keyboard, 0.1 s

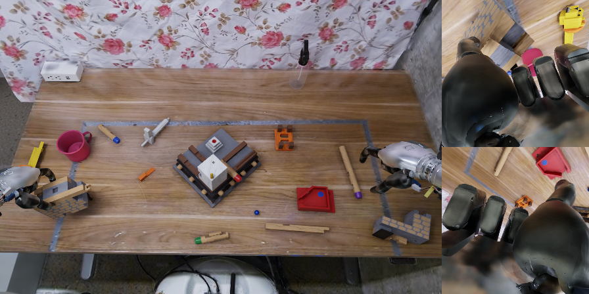R 378 771 350, -26 97 -2, 9 0 -100, 69, tips -6 -132 242, -6 -216 242, 9 -150 145, 31 -152 139, 49 -153 126. L -474 879 340, 22 97 -2, -29 8 95, 60, tips -38 138 229, -39 212 227, -17 159 128, 3 163 122, 21 171 111. Camera 1041, 0 87 49, 100 0 0

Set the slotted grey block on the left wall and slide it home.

R> z3 L> d9 r1 w5 e2 l1 x44
